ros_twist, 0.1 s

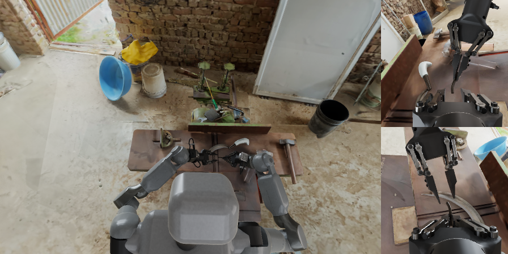R 488 -217 124, 40 51 -76, 92 -25 32, 7. L 489 -173 129, 26 -79 -55, -96 -13 -25, 33. Camera -89 -3 1350, 55 0 -84, 2 -100 1

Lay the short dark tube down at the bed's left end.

right_twist: {linear: {x: 0.000, y: 0.000, z: 0.000}, angular: {x: 0.00, y: 0.00, z: 0.00}}
right_gripper: {position: 0.000}
left_twist: {linear: {x: 0.015, y: -0.040, z: -0.029}, angular: {x: 0.00, y: 0.00, z: 0.00}}
left_gripper: {position: 0.027}
